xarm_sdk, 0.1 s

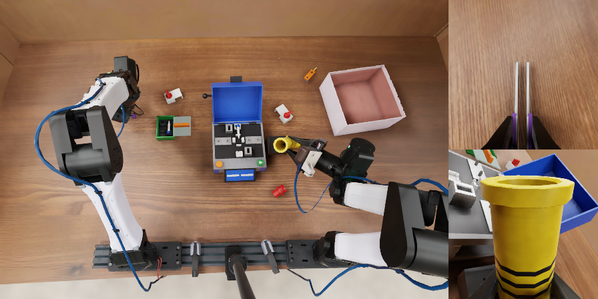R 302 -165 94, 59 77 -24, 72 -37 59, 34. L 444 389 17, 7 55 -83, 99 -14 -2, 15. Camera 63 31 787, 31 -1 -95, -1 -100 0
right.set_servo_cartesian([301.9, -164.9, 94.0, 112.1, -50.3, 125.1])
right.set_gripper_position(303)
left.set_servo_cartesian([444.2, 388.9, 16.8, -178.8, -33.6, 81.1])
left.set_gripper_position(132)

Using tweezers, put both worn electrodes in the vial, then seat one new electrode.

right.set_servo_cartesian([301.7, -164.8, 93.9, 112.1, -50.4, 125.2])
right.set_gripper_position(193)
left.set_servo_cartesian([442.5, 389.2, 15.6, -178.6, -33.6, 81.2])
left.set_gripper_position(111)
